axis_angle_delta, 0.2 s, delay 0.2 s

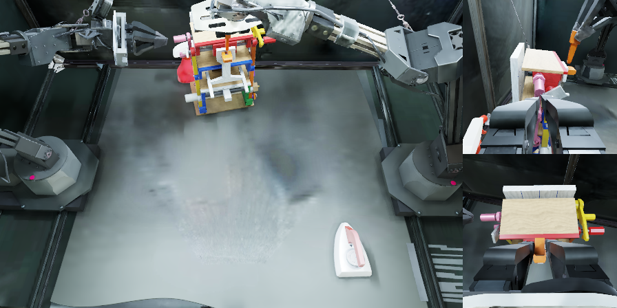R 187 26 334, 64 15 -75, 22 -97 -1, 11. L 230 181 270, 18 -97 -14, -98 -19 5, 0. Camera -428 0 810, 54 2 -84, 2 -100 -1

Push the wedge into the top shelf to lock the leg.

right position: 0.4 0.2 -1.3; rotation: -0.99 0.16 -0.01 0.6; gripper: 0.0
left position: 0.0 0.0 0.0; rotation: 0.02 0.91 0.42 0.2
